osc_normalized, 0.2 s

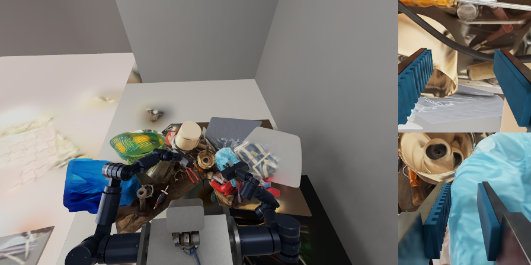R 453 -245 227, 65 30 -70, 42 -91 0, 19. L 566 12 151, 39 -40 -83, 71 70 -1, 43. Camera -41 -35 1249, 62 -3 -79, -5 -100 0

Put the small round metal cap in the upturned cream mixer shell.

[0.000, 0.000, 0.000, 0.000, 0.000, 0.000, 0.60, -0.013, 0.009, -0.021, 0.011, 0.013, -0.004, 0.07]
